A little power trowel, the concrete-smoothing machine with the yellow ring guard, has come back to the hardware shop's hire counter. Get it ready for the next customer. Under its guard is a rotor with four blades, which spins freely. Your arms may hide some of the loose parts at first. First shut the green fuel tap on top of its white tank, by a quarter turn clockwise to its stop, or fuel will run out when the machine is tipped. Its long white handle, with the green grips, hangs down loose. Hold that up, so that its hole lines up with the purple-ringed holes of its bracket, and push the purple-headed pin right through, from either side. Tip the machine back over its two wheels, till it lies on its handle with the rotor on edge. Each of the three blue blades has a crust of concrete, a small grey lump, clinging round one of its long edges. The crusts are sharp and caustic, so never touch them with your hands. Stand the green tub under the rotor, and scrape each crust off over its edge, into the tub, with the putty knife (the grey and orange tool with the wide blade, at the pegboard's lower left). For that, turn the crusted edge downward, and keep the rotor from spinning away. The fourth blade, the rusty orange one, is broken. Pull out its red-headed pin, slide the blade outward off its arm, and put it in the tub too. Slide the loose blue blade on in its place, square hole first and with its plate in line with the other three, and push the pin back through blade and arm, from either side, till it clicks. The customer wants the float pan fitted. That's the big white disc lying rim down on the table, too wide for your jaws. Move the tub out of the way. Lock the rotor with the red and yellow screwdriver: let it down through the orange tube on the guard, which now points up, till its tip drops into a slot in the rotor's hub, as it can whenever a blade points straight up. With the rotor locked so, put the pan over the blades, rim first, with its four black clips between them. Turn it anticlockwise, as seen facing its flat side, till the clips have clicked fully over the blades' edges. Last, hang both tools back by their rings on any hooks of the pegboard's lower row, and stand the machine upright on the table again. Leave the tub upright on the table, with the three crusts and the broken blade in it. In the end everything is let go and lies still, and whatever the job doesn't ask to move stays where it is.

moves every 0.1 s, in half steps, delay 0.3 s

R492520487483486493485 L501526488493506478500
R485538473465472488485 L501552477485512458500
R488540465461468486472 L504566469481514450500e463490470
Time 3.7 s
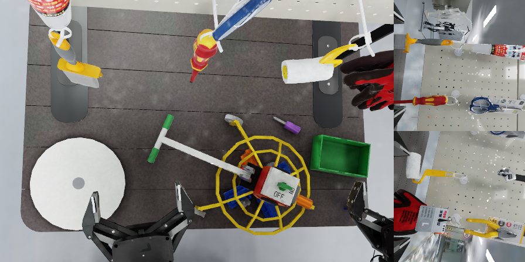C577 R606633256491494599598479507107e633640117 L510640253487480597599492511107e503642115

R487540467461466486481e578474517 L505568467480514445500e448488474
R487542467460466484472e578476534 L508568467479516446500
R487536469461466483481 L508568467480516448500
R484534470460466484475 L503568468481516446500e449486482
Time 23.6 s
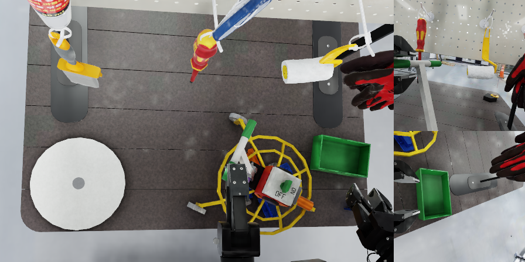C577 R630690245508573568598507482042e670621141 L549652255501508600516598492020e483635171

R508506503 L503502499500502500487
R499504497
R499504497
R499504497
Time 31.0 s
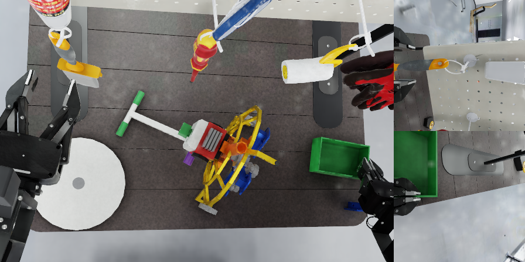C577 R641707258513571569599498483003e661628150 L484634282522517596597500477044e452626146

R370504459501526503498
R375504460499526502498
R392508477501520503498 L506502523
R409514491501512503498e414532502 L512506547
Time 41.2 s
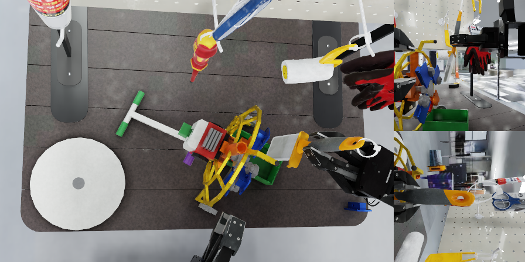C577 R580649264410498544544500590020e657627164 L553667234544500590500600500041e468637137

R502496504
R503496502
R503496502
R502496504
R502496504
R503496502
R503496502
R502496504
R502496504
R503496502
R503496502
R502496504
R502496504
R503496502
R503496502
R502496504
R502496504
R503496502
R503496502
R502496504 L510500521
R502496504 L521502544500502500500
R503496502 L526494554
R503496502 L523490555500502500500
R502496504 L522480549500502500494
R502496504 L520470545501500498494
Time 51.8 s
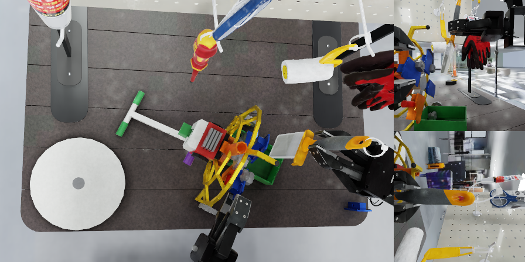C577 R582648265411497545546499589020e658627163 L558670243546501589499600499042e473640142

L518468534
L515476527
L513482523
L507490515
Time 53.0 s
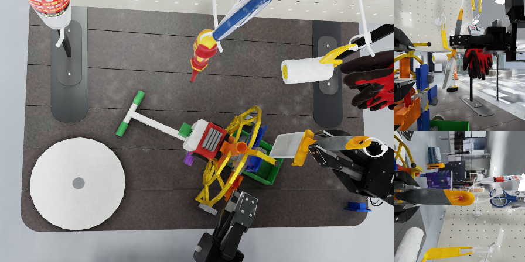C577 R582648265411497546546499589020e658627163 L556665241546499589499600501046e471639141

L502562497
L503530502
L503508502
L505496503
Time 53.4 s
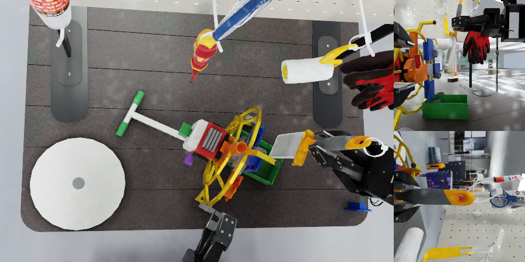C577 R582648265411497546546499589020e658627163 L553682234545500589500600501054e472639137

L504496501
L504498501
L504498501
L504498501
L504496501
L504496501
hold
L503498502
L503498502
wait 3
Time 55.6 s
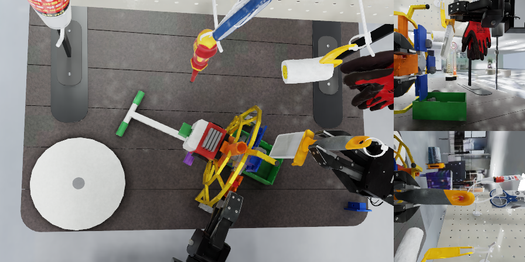C577 R581648265411497546546500589020e658627163 L558684243546500589500600500031e479642143

R499502502
hold
hold
hold
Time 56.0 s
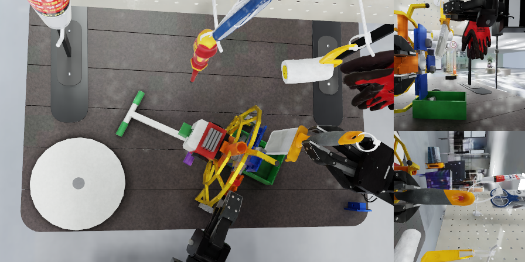C577 R579648267411496546546500589020e656628165 L558684243546501589500600500027e479642143

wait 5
R491506503
R480512508498498499490
R483516508
R491518506
R496524502
R499528502
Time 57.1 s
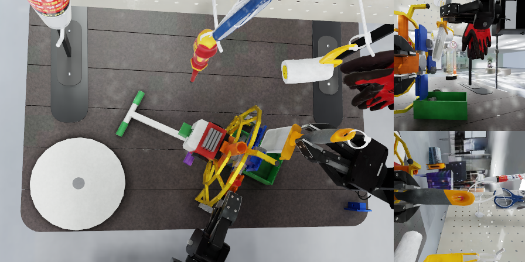C577 R576650268411497545545500589020e654629166 L557684243546500589500600500027e478642143

R500528500
R500528500
R500520500
R500508500
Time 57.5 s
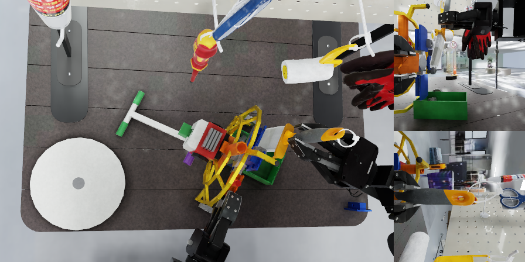C577 R576655269411497545545500589020e650630167 L557684243546500589500600500027e478642143

R518482491
R538466480
R537454484
R521448490
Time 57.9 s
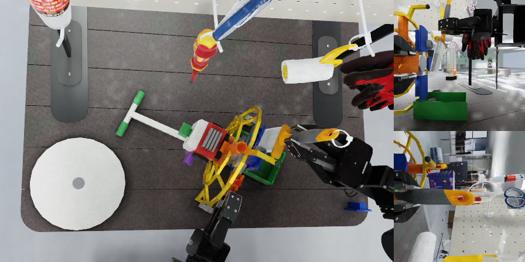C577 R576657268410497544544500590020e651630167 L557684243546500589500600500027e478642143

R509466494
R504490498
hold
hold
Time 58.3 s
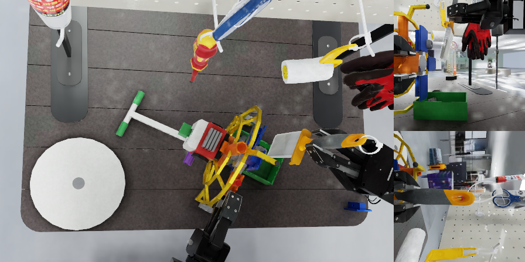C577 R581649266411497545545500589020e657627164 L557684243546500589500600500027e478642143

hold
L499484494500498500519
L497466491500498500519
L500450493501500498513
L501444498
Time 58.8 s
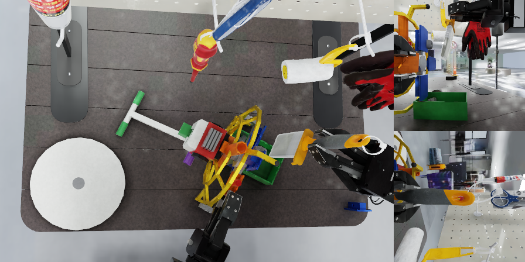C577 R581648265411497545545500589020e658627164 L557684242545501589499600499033e477641143

L507438507
L510434517
L514438529504500498490
L517444539506500499490
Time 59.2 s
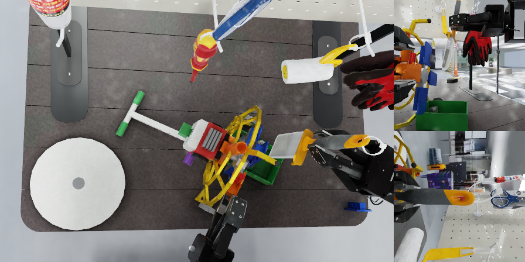C577 R581648265411497545545500589020e658627164 L557674242545502589499600499046e474640142

L520458538503500499493
L519466535
L516474530
L513482526
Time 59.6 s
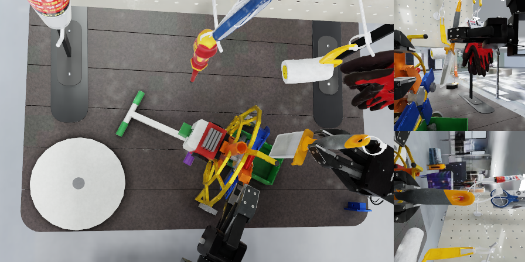C577 R581648265411497545545500589020e658627164 L560665248545501589499600499037e475640145

L510490514
L504492505
L488502472
L474506443
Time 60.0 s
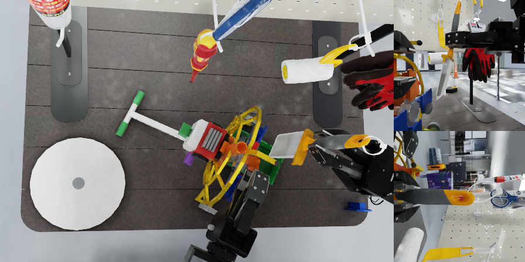C577 R581648265411497545545500589020e658627164 L562662252545501589499600500036e476640148

L462526418500500500518
L461538408500500500518
L477572435498500499512
L492592470
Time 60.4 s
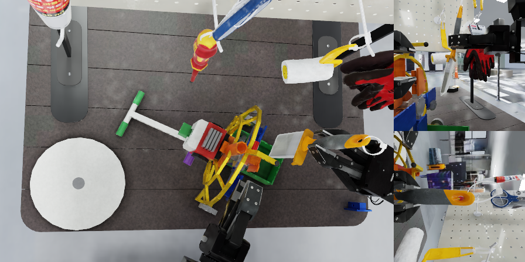C577 R581648265411497545545500589020e658627164 L558663245545500589499600501039e473640144

L498582492
L504562498
L507528500
L506506499
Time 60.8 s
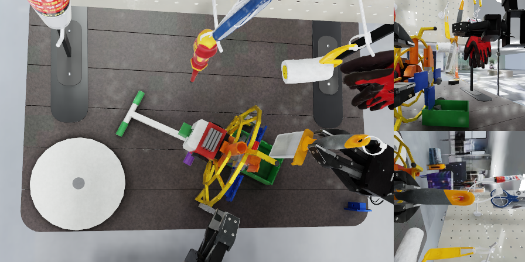C577 R581648265411497545545500589020e658627164 L553680234544500590500600500054e472639137

L506496499
L507496500
L504496501
L506496499
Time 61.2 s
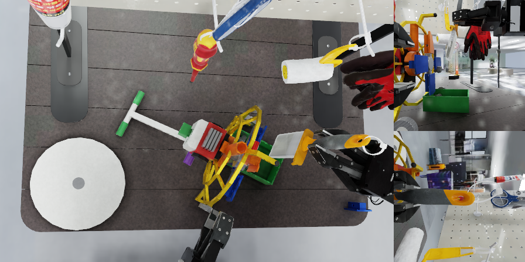C577 R581648265411497545545500589020e658627164 L553684235544500590500600500054e474640137

L506496499
L504496501
L504496501
L506496499
L506496499
L504496501
L504496501
L506496499
L506496499
L506496499
L506496499
L504496501
L504496501
L504496501
L503498499
L503498499
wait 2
L509500516
L517500531
L517500536
L515502532
L506502519499500502486
L500498507499500502486
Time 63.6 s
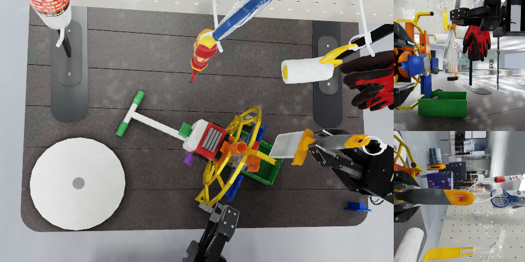C577 R581648265411497545545500589020e658627164 L556683238545500589500600500054e476641139

R488500506 L497498501500500500486
R477500513 L496498499502500501493
R482498509 L496500499
R493500503
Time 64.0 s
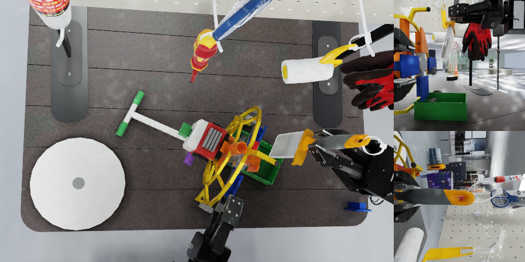C577 R581648266411497545545500589020e658627164 L557683241545500589500600500040e478642142

hold
hold
hold
hold
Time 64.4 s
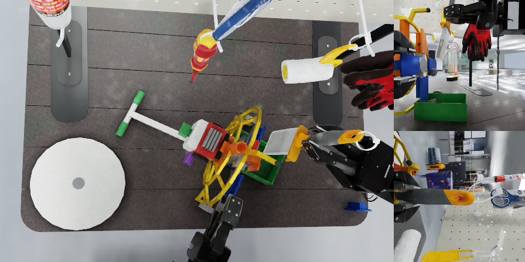C577 R579648267411497545545500589020e656628165 L557683241545500589500600501036e478642142

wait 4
R491508503
R481514506499502502490
R482516505
R491518503
R496524502
R498526499
R500528500
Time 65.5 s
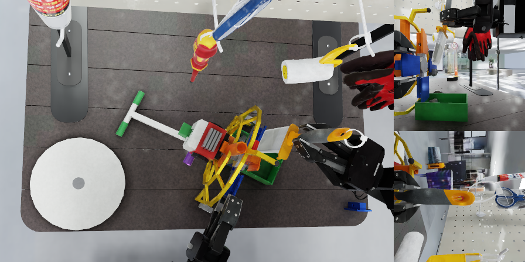C577 R576651268411497546546501589020e653629166 L557683241545500589499600501036e478642142

R500528500
R498520499
R498506499
R518482491
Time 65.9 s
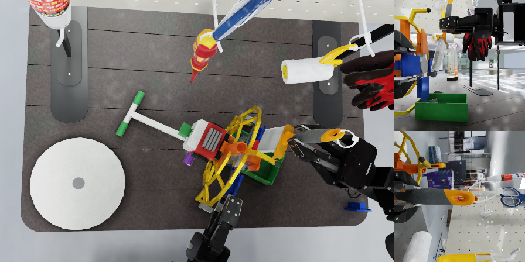C577 R576657268411497546546500589020e650631167 L557683241545500589499600501036e478642142

R538466480
R536454483
R520450489
R507466493
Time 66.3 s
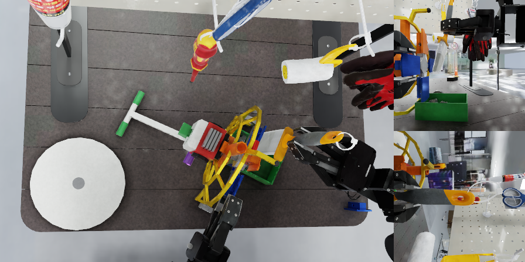C577 R579655266411497546546501589020e652630166 L557683241545500589499600501036e478642142

R504488498
hold
hold
hold
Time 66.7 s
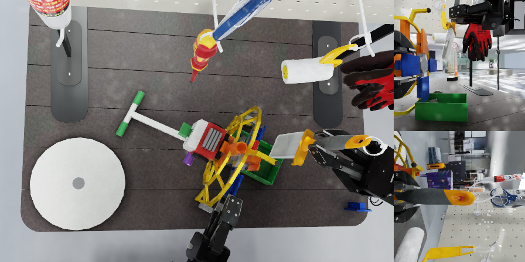C577 R582648265411497546546500589020e658627163 L557683241545500589499600501036e478642142

L500500500500500500508
L500500500500500500508
L489494478497502498506
L478488454492504497500
L482456456470516487500
L493422471451526476500
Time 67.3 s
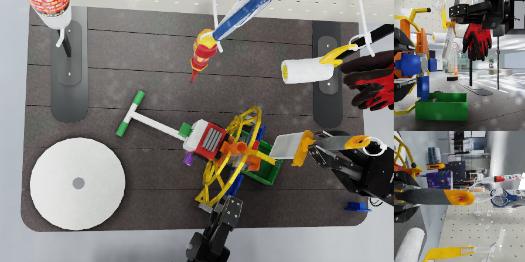C577 R582648265411497546546501589020e658627163 L556682240545500589500600500043e474640141

L494390484450530473500
L498390482448532474500
L500392490448532474500
L501394498450530473500
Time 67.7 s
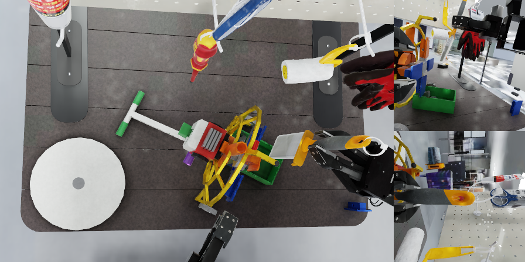C577 R582648265411497546546501589020e658627163 L553672231560521577511593466044e458631139

L504402512450530473500
L509410523449530475500
R498490472500488493490 L510418541451528476500
R494482442497476486490 L518422549449528475500e542522573
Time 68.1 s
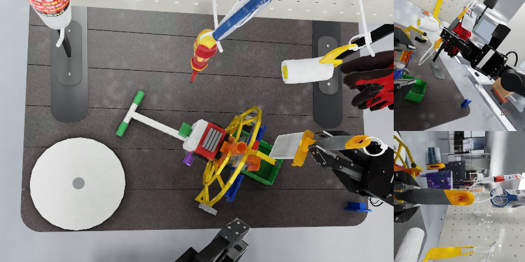C577 R582648265411497546546501589020e659626163 L554655228579534551515571431044e447622145

R483478433496470485490 L522426556448528474500e558526586
R472480432494468484490 L522426559446528473500
R456476443496472485490 L520436555454524475500
R445476453499474487490 L516444550462520481500
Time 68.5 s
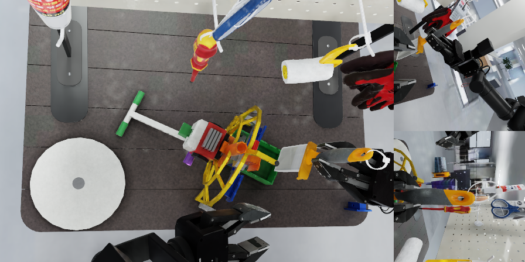C577 R581646258407503536536499593020e663623162 L557640233593532516505533406044e451622158

R443480456498476489490 L510470528480512491500
R450482463498480489490 L505488513
R472488481501488496490 L504500501
R492496494 L504498498
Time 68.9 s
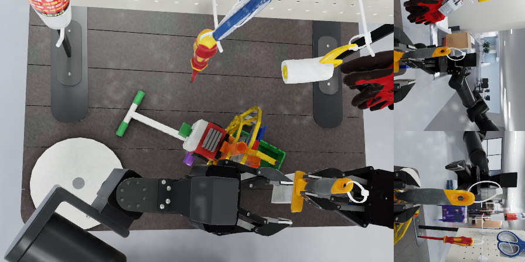C577 R571642245402515515515501599020e668617164 L561628243598518491490501400044e462624174

L504498498
L504498498
R498502499 L504498498
R498502499 L504498498
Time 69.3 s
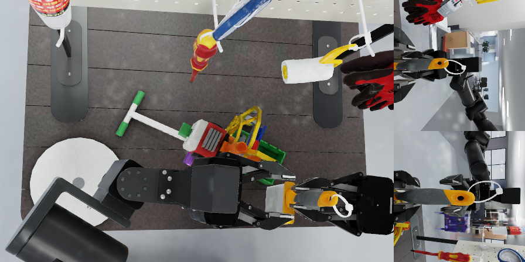C577 R567640243402517510510500599020e667617166 L561628243598518491490500400044e463624175

L504498498
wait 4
L520502499
L540504498
L544508496
L538508497
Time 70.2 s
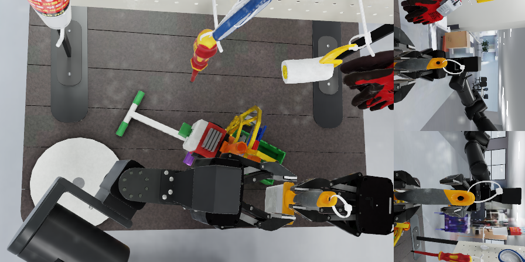C577 R567640243402517510510500600020e667617166 L563628243598517490490501401044e464624176

L533510498
L532510500
L516508501499498502460
L503504502499498502460
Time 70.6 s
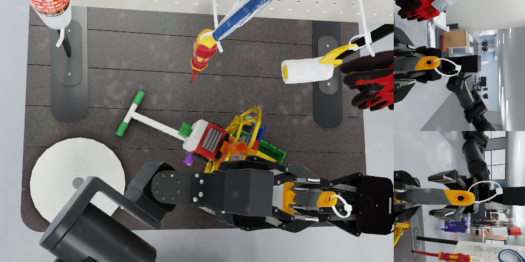C577 R567640243402517510510500600020e667617166 L570629242598517490489501401044e468625177

L499502502500498500469
L497502501500500500478
L497502501500500500478
L496500502500500500478
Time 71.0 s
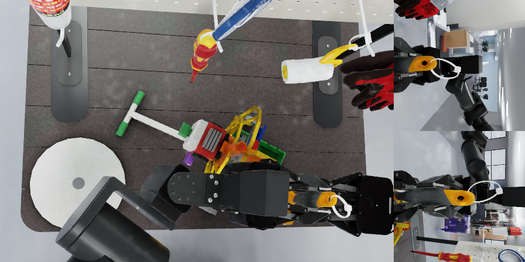C577 R567640243402517509510500600020e667617166 L574630242598517490490500400022e470626178

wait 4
R500500500501500498524
R500500500501500498524
R500500500500500500519
R500502500498500499505
hold
hold
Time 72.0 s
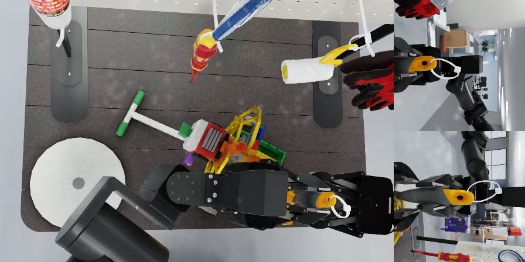C577 R567640243402517510510500600040e667617166 L573630242598517490490500401023e470626178

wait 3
R522496496
R545492495
R549504500501506498500 L488476489
R538514504501512496500 L473452479
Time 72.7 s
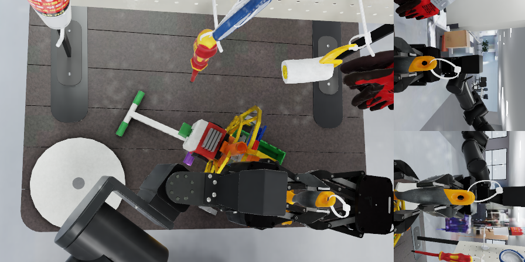C577 R568640243402518509509501600042e668616165 L573630242598517490490500401023e469626178

R524532507496518492500 L454440475502494501490
R514540512497522491500 L444442476502488501490
R509546511498522489500 L421458484502472501490
R509548511496522488500 L404474492500458500490
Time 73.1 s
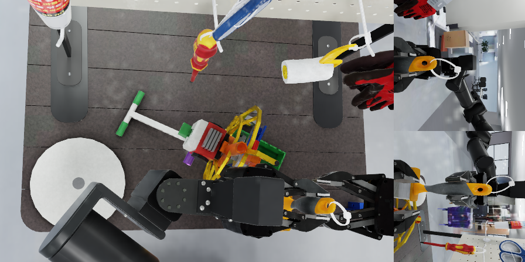C577 R576642244403520516516500599042e672613162 L569623240598517491491500400023e465624175

R509550508496522488500 L389490496500452500490
R509550508496522488500 L385494498500448500490
R500546510497518491500 L387502509499448502490
R490538510497516493500 L393508518499450502490
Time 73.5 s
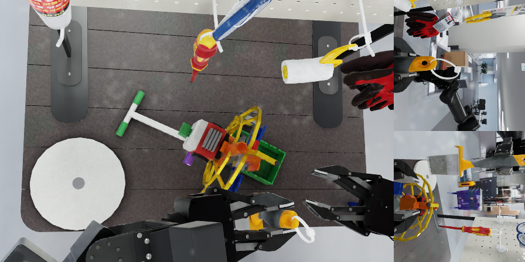C577 R578652248411529534535499594042e673614159 L549615239596517520521500402023e449619159

R477530513497508498506 L398516532498450499490e495500419
R467522513498502499506 L404524541498450499490e511514435
R480510511 L411532555498450499490
R493502503 L414536565498452499490
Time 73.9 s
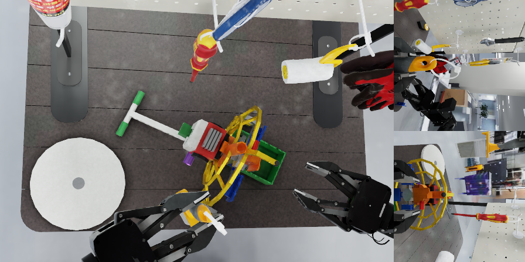C577 R577660250416535543545499589044e671616159 L525615244581517556556500417023e442616140

L416540573498452499490
L416540576498452499490
L422540575498454499490
L423540576498454499490
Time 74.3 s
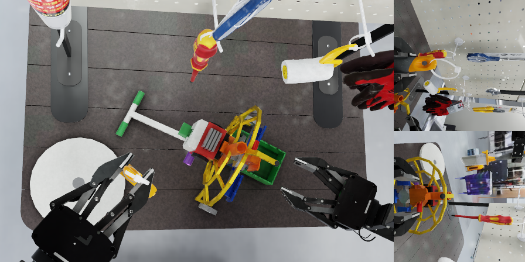C577 R574661252417535543546499589047e669618160 L508621256559517579580500440023e445620134

L444532571501466498490
L465522566501478498490
L484510559501490498490
L499504555
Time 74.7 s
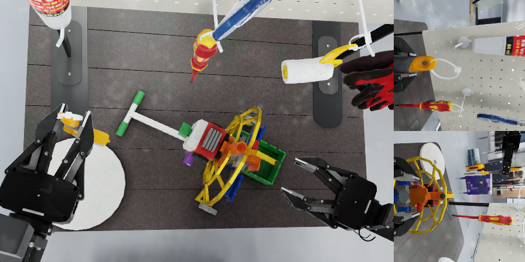C577 R574661252417535543546499589047e669618160 L490630274527517595596499473023e452627140

L505500532
L506498509
L507500500
L506502499
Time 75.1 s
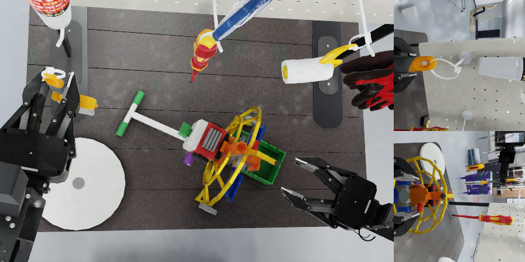C577 R574661252417535543546499589047e669618160 L487631283522516596598499478023e456630147

L506502499
L506502499
L506502499
L506502499
L504500501
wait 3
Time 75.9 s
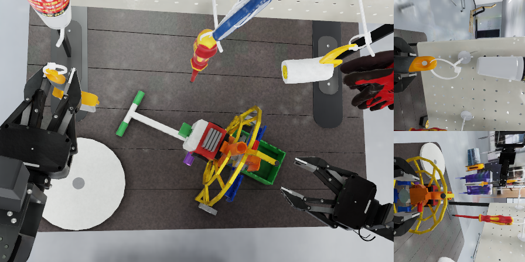C577 R574661252417535543546499589047e669618160 L487631284522516596597499478023e456630148

L501500506
L501498513
L500498514
L501498513
L499502512
L500502514
